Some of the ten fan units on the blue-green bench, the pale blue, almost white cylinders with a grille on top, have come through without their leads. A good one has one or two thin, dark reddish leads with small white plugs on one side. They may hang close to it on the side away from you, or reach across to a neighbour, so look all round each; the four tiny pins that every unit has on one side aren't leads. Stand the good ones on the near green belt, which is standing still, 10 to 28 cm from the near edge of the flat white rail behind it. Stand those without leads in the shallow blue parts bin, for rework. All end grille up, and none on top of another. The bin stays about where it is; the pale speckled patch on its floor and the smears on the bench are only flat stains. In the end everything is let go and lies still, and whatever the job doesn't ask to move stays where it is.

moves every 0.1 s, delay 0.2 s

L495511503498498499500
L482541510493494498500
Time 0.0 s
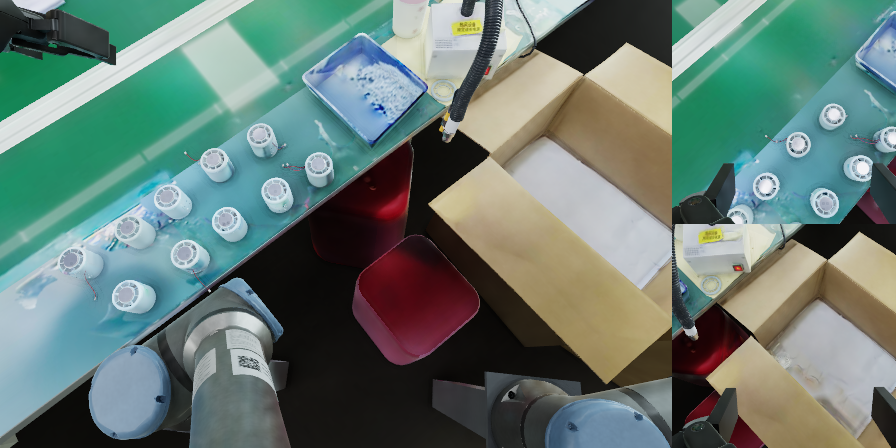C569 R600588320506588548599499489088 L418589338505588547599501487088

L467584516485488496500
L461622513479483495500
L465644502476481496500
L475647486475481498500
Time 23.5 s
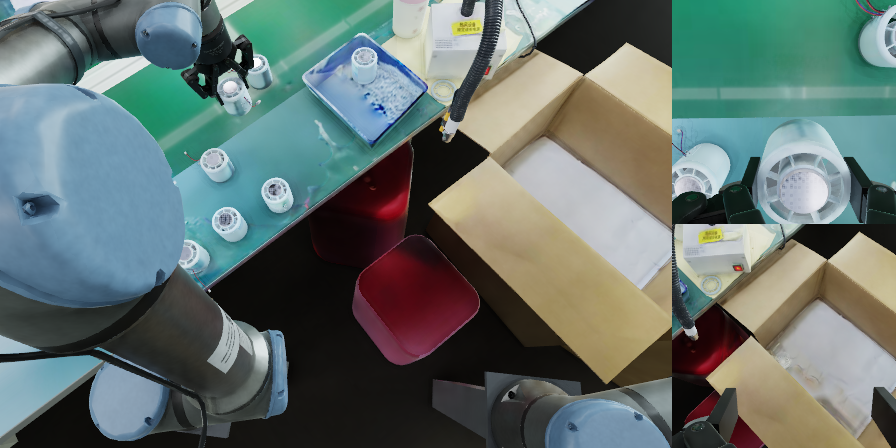C569 R600588320506588548599499489087 L437662381500600500578500562057

hold
L491512514
L471538541
L451563563
L452562556
L473535529
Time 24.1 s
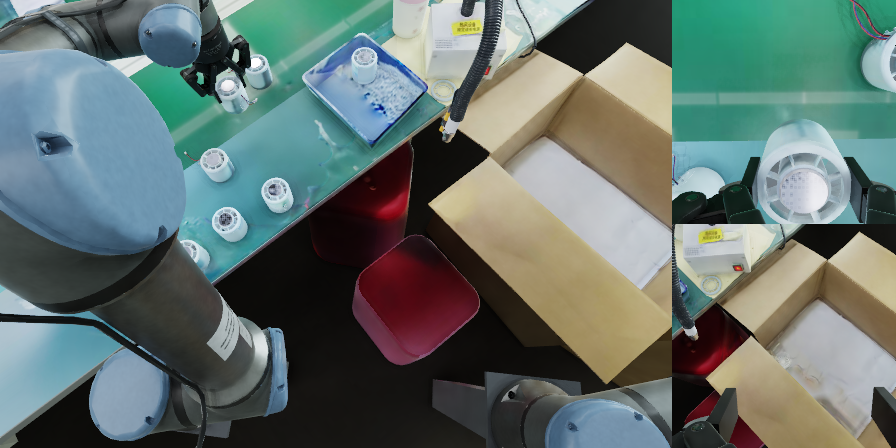C569 R600588320506588548599499489087 L431670390500600500578500562057

L492510508
hold
hold
hold
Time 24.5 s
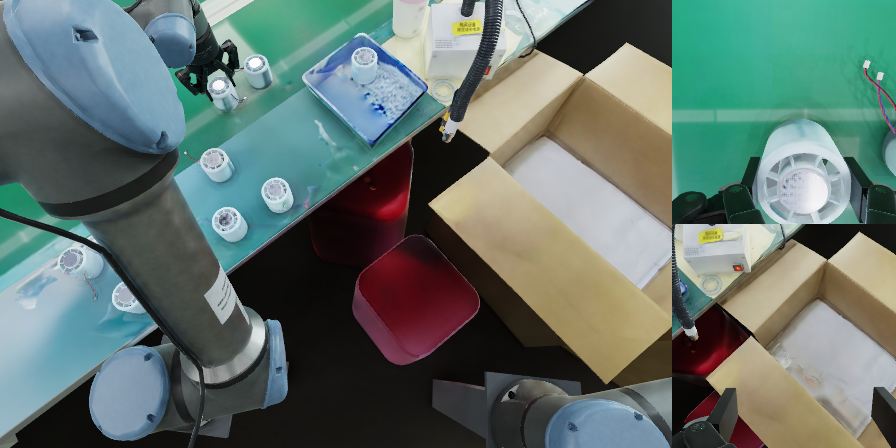C569 R600588320506588548599499489087 L422682400500600500578500562057

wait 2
L500502500
L500503500
L500503500
L500504499
L500504499
L500505499
L500504499
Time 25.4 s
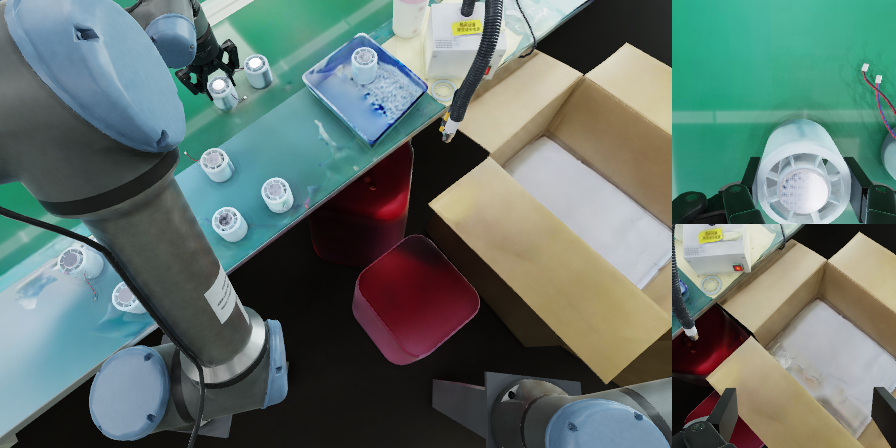C569 R600588320506588548599499489087 L421683400500600501578500562057

L500504498
L500500500
hold
hold
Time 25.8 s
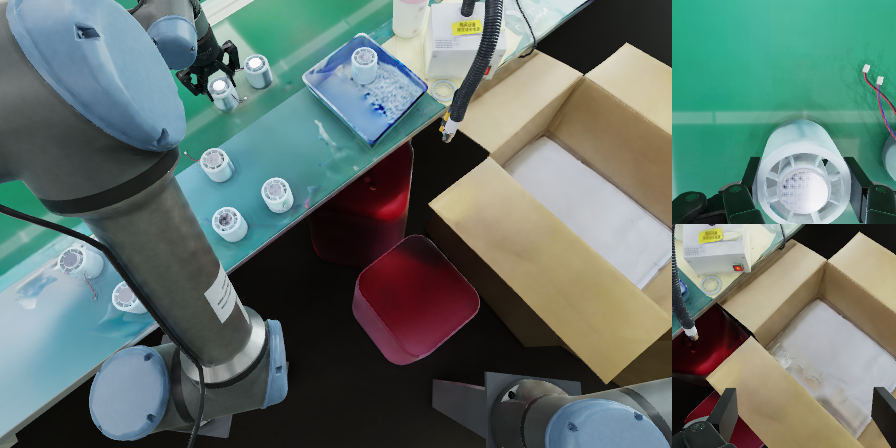C569 R600588320506588548599499489087 L421683401500600501578500562057

hold
L500501500500500500521
L500500500500500500521
L500486500500500500521
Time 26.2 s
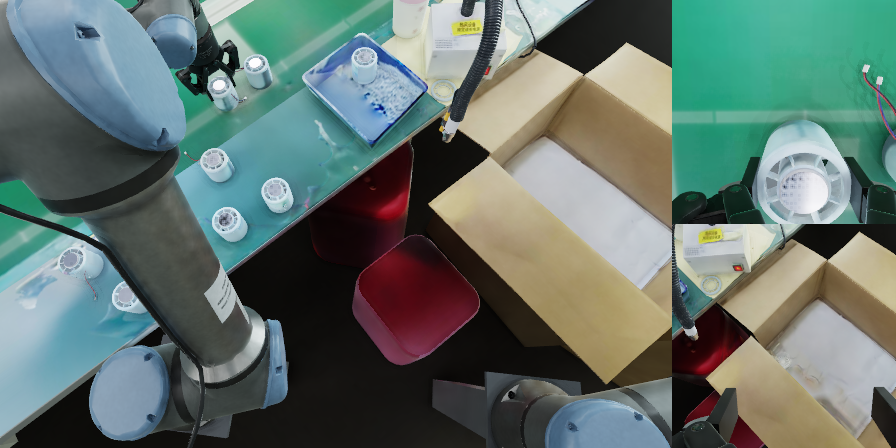C569 R600588320506588548599499489087 L421683401500600500578500562057

L500472500500500500516
L500460495
L500459490
L500473491
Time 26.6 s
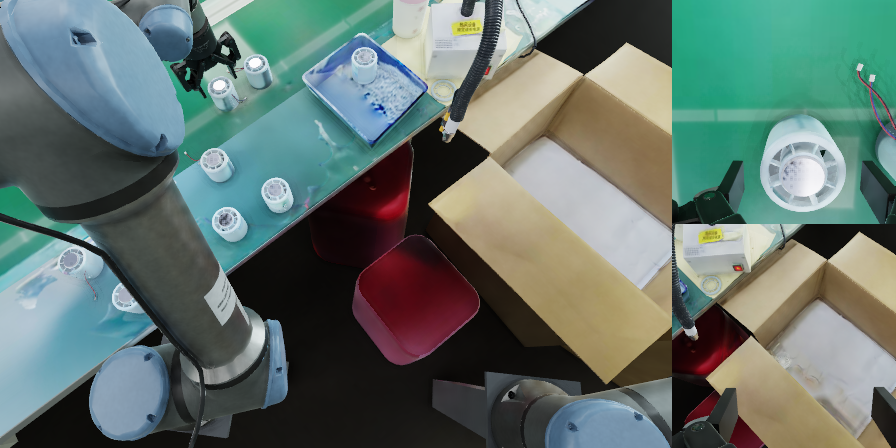C569 R600588320506588548599499489087 L421678400500600500578500562078

L500489496
hold
hold
L499499494
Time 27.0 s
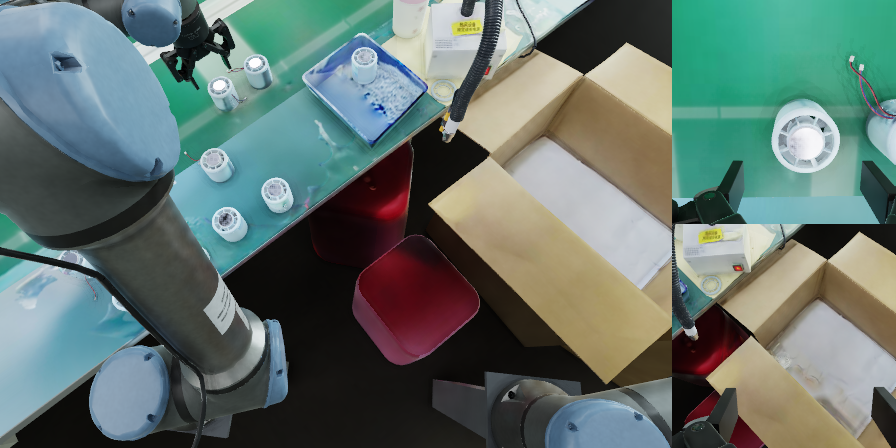C569 R600588320506588548599499489087 L422669398500600500578500562078

L499498478
L498496455
L499496436
L501498424
L503502421
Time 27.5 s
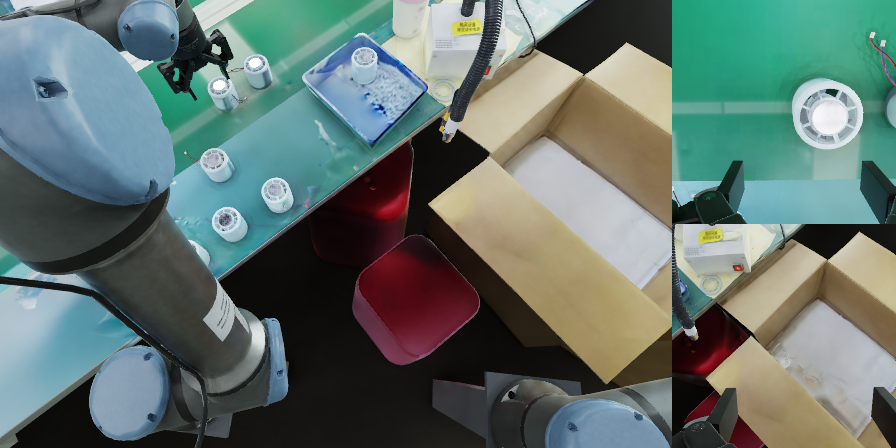C569 R600588320506588548599499489087 L421669388500600500578500562078

L505505425
L505507438
L504506459
L502503481
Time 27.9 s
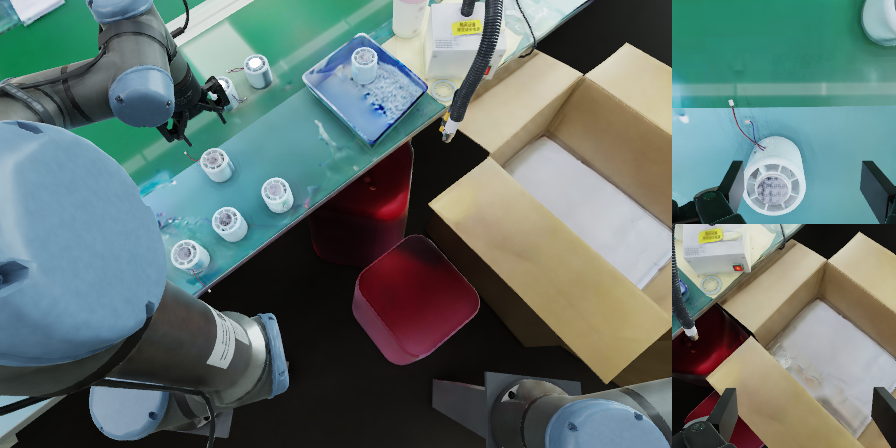C569 R600588320506588548599499489087 L422670361500600500578500562078

L500500495
L500499500
hold
hold
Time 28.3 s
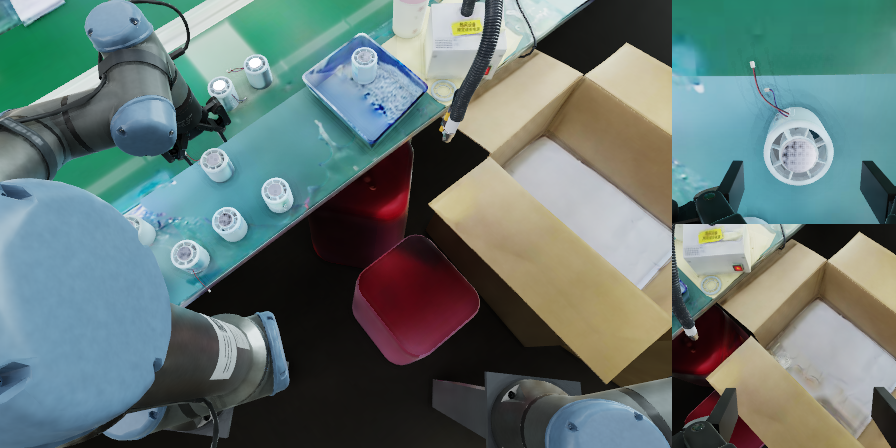C569 R600588320506588548599499489087 L423671353500600500578500562078

L500513500
L500537500
L500548499
L500532498
L500510499
hold
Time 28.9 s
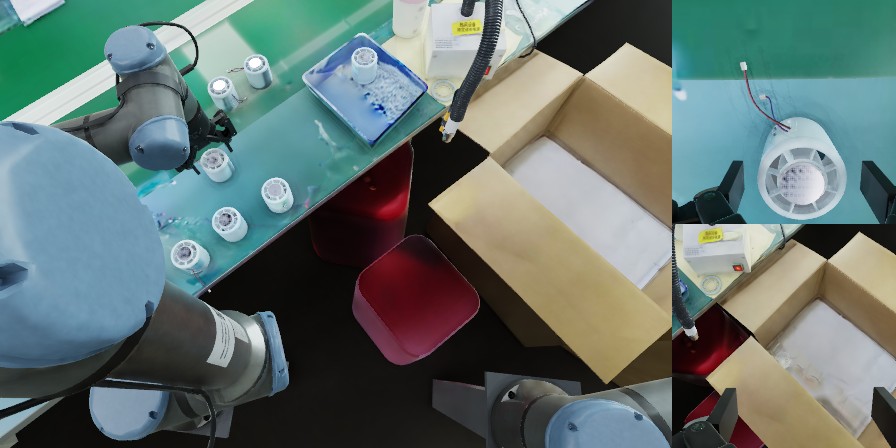C569 R600588320506588548599499489087 L423682353500600501578500562078

hold
hold
L500500499499500500460
L500500499499500500460
L500499500500500500460
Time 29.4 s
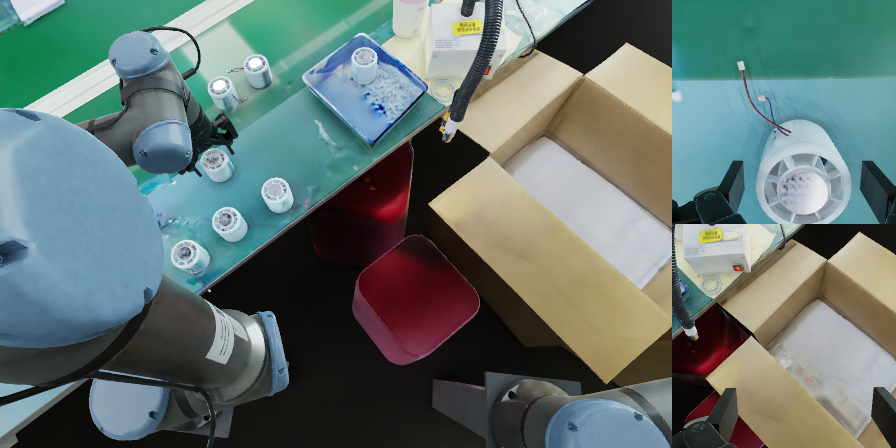C569 R600588320506588548599499489087 L423683353500600501578500562078

L500498501500500500460
L500482501500500500460
L500466501500500500460
L490451513501500500460
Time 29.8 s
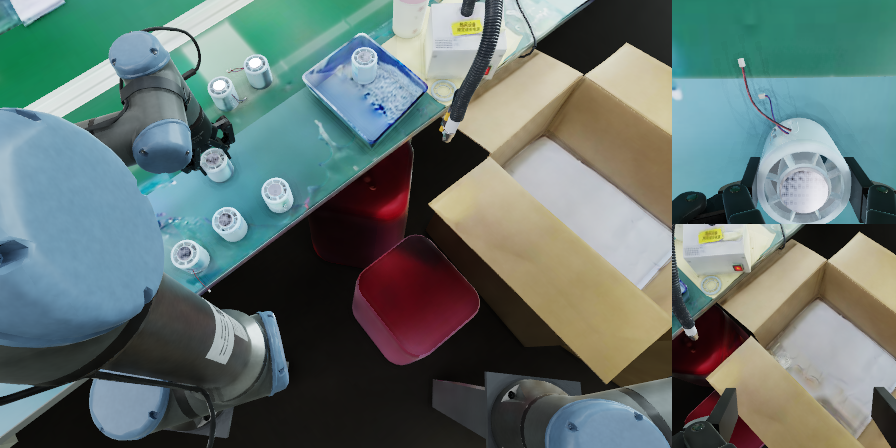C569 R600588320506588548599499489087 L423683353500600499578500562057

L481450524
L483466521
L493485510
hold
